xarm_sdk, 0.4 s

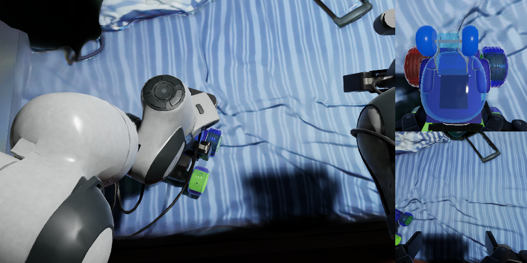R 346 -299 376, 46 4 -89, 1 -100 -3, 90. L 377 40 63, 13 -6 -99, -40 -92 1, 75. Camera -61 34 1095, 43 -3 -90, -7 -100 0
right.set_servo_cartesian([345.6, -298.8, 376.1, -177.8, -27.2, -0.2])
right.set_gripper_position(850)
left.set_servo_cartesian([377.1, 39.7, 63.5, 179.6, -8.0, -23.3])
left.set_gripper_position(714)

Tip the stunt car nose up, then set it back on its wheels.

right.set_servo_cartesian([345.6, -298.7, 376.1, -177.8, -27.2, -0.2])
left.set_servo_cartesian([376.0, 41.1, 64.4, 179.8, -8.1, -23.3])
left.set_gripper_position(387)
